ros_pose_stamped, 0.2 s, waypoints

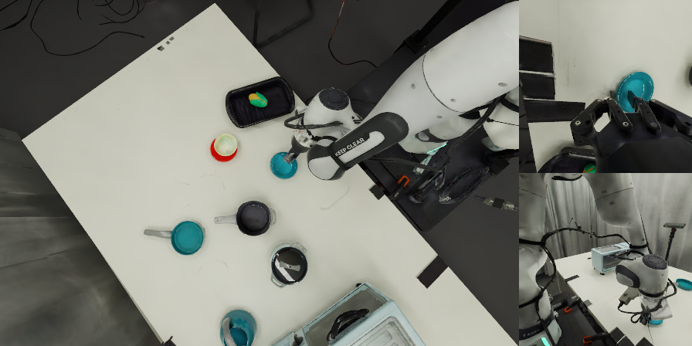R 405 -222 18, 24 5 -97, 96 16 24, 36. Camera 608 -155 869, -9 -11 -99, -78 62 0
pose: {position: {x: 0.4054, y: -0.2223, z: 0.0175}, orientation: {x: 0.641, y: 0.758, z: 0.098, w: 0.073}}
gripper: {position: 0.0361}

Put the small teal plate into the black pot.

gripper: {position: 0.0326}
